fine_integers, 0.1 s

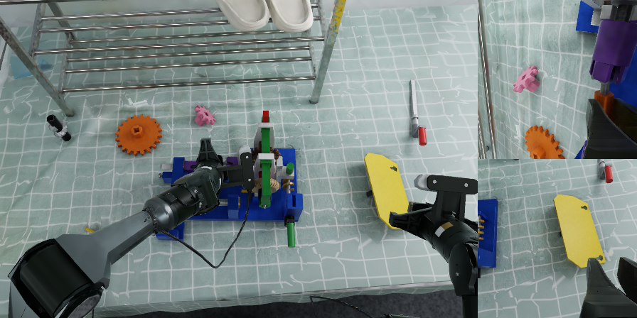R 203 -333 208, 59 -12 -79, -17 -98 2, 22. L 362 40 89, 59 -8 -80, -80 -6 -59, 15. Camera -8 -1 899, 43 -1 -90, -5 -100 -1
20345,-33263,20770,28980,-2430,9768,2191,36228,4041,8895,-19178,18569,-7140,1532

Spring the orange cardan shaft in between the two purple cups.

20349,-33273,20755,28977,-2428,9754,2262,36137,3653,9054,-19214,18575,-7206,0
